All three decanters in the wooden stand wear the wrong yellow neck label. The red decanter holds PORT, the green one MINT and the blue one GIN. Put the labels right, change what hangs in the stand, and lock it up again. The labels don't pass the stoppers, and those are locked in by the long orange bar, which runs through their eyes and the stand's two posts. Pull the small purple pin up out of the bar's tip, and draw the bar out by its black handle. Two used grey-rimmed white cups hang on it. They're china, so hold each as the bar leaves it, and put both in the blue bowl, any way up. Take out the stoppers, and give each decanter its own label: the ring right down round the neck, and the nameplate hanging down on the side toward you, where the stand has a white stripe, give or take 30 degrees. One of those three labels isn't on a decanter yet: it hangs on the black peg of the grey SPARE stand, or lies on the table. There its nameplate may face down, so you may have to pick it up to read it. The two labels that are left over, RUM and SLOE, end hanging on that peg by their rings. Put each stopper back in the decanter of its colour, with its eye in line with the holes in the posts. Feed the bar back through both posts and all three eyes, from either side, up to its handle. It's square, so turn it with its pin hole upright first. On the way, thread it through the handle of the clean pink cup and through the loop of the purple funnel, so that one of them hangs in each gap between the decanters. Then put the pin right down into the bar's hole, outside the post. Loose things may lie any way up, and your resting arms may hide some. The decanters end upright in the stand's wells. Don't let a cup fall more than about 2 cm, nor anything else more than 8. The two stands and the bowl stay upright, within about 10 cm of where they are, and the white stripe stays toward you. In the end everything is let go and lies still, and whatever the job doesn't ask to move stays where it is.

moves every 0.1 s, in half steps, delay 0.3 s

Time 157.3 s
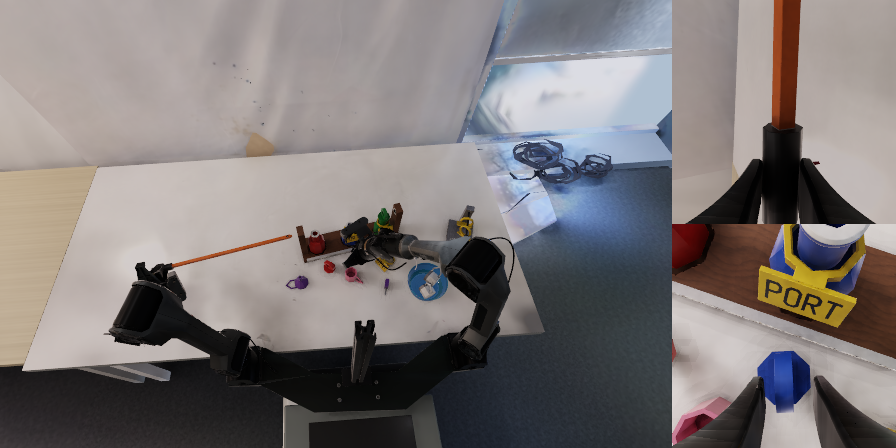C559 R515742372474593527575501567028 L369731351490545589514589457020

R489472517512530507540
R482474525515530507540
R482476525514524507527
R482482523512520505508
R487486519510518503500
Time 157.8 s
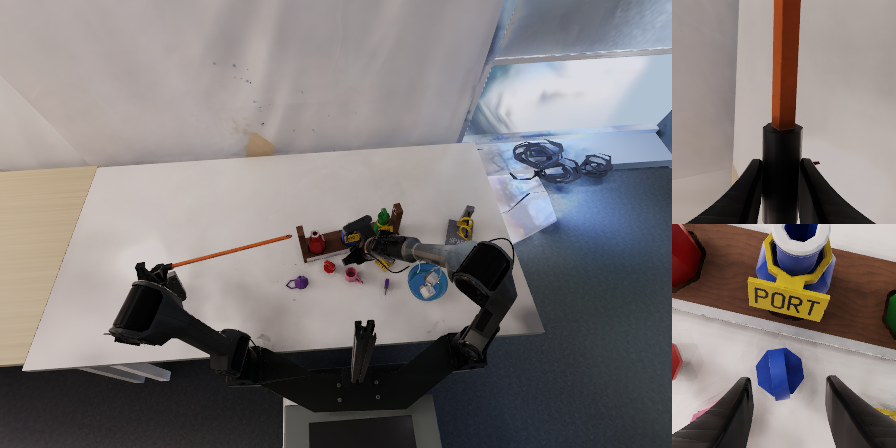C559 R516737372476591534582501557052 L369731351490545589514589457020

R487488519510518503500
R489488517508516503500
R489488517508516503500
R489488517510516503500
R489488517510514503500
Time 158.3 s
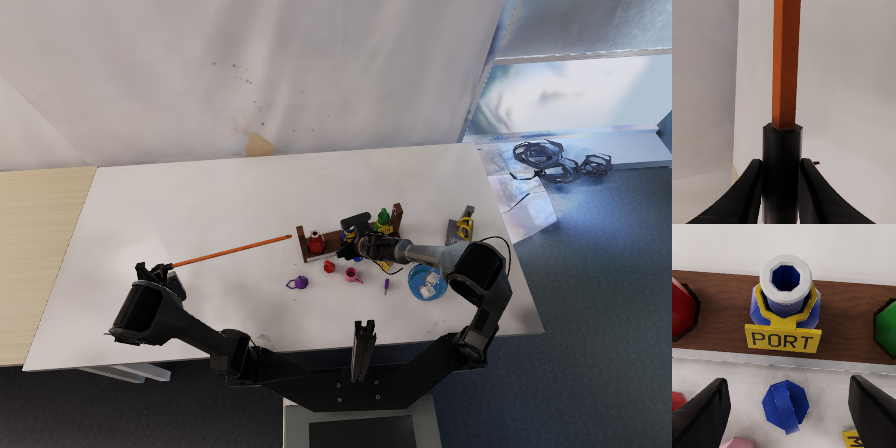C559 R513735376478587544590500544069 L369731351490545589514589457020

R491490513508510501500
R495490508504506500500
R498492504
R498492504
R498492504
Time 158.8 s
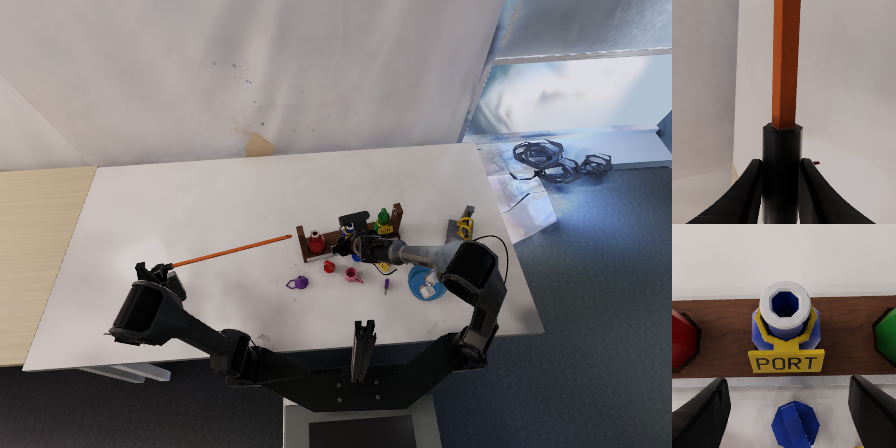C559 R512735378480584550593501537069 L369731351490545589514589457020

R498492502
R498492502
R498496500
hold
hold
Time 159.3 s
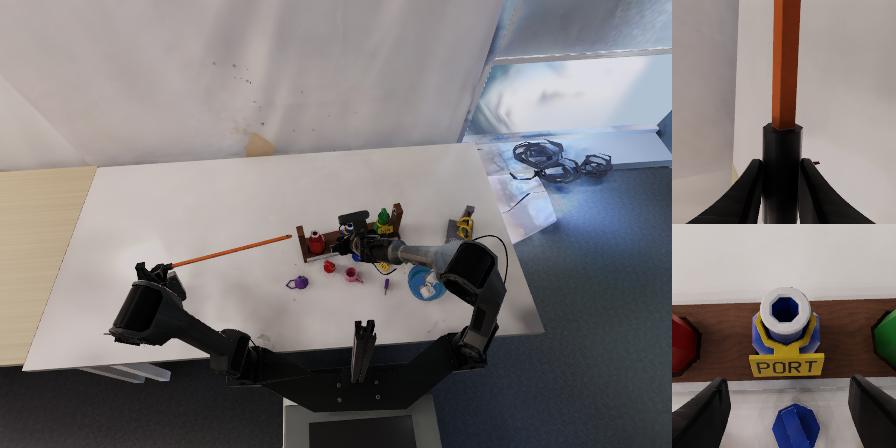C559 R511734379480584550593500536069 L369731351490545589514589457020

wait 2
R497514510
R494528520498500498500
R492538527
R492542531
R494526524
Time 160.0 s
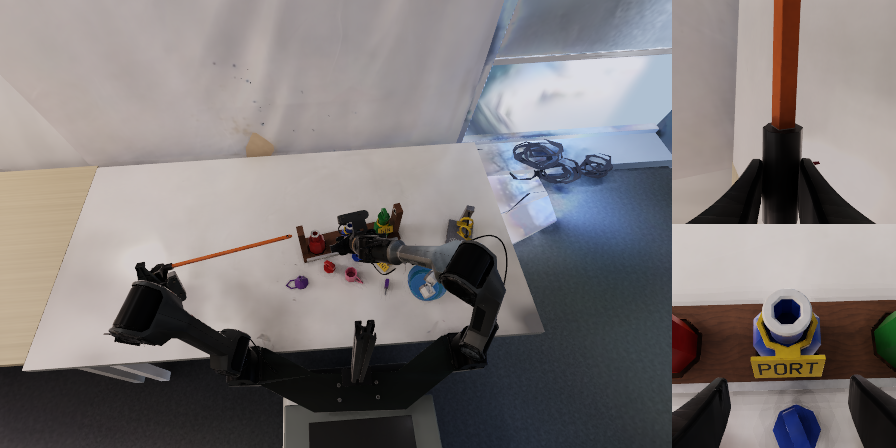C559 R511735379481584551593499536069 L369731351490545589514589457020

R495512516
R495502508500498502495
R496498506500500502495
R498500506500500502491
R500502504500500502491
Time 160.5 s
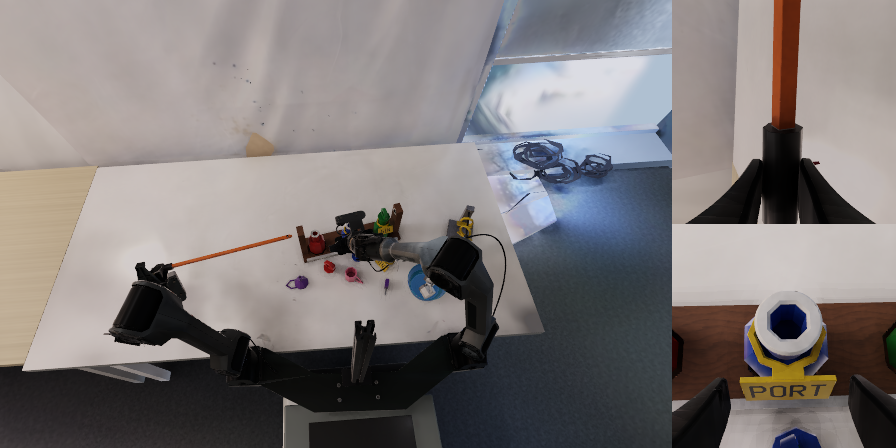C559 R510741382483585550593497536068 L369731351490545589514589457020

R502502502500500502491
R500502500498500502491
R500502500500500500491
R502502500500500500491
R500500500500500500491
